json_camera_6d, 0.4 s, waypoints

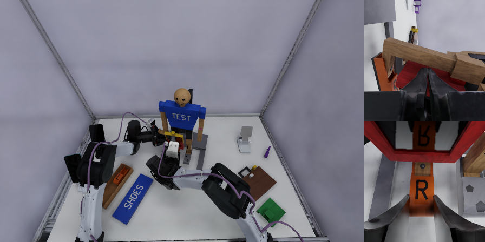R -40 190 881, 21 -45 87, 98 16 -15, 31. L -66 93 894, 95 -12 28, 12 -71 -70, 0. Camera 836, 0 -69 -72
{"right": {"position": [-0.040, 0.190, 0.881], "rotation": [0.069, -0.880, -0.470, 0.976, 0.157, -0.151], "gripper": 0.031}, "left": {"position": [-0.066, 0.093, 0.894], "rotation": [-0.285, -0.698, 0.657, 0.119, -0.706, -0.698], "gripper": 0.000}}

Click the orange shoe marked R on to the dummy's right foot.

{"right": {"position": [-0.047, 0.214, 0.868], "rotation": [0.079, -0.874, -0.479, 0.976, 0.167, -0.143], "gripper": 0.000}, "left": {"position": [-0.066, 0.074, 0.914], "rotation": [-0.264, -0.818, 0.512, 0.076, -0.546, -0.834], "gripper": 0.000}}
